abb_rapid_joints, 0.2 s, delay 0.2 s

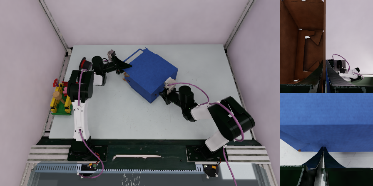R joints 28 92 24 50 -17 -5, 325 -83 70, 67 68 -29, 72 -70 0, 0. L joints -5 137 77 62 64 -93, 489 97 122, 36 -93 2, 1 2 100, 3. Camera -163 11 941, 49 3 -87, 0 -100 -3
T_ROB_R: MoveAbsJ [27.8,91.7,24.0,50.3,-17.0,-5.1], vmax, fine, tool0;
T_ROB_R: g_MoveTo 0.0;
T_ROB_L: MoveAbsJ [-5.1,137.0,77.4,62.4,64.2,-93.1], vmax, fine, tool0;
T_ROB_L: g_MoveTo 2.7;

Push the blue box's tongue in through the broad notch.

T_ROB_R: MoveAbsJ [28.7,95.8,26.7,53.3,-16.5,-4.5], vmax, fine, tool0;
T_ROB_L: MoveAbsJ [-6.2,137.6,78.4,60.1,64.1,-90.7], vmax, fine, tool0;
T_ROB_L: g_MoveTo 0.0;
